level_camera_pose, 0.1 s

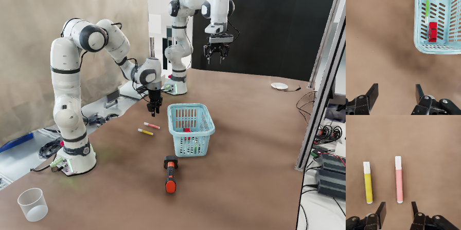R -109 749 1313, 0 100 1, 50 -1 87, 45. L 243 435 1351, 0 100 0, -100 0 -8, 63. Camera 857, 0 50 86, 100 0 0
R473687578500600501550499587045 L561609588500600500400500492063

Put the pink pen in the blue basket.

R471689578500600501549500587045 L561609588500600500400500492062
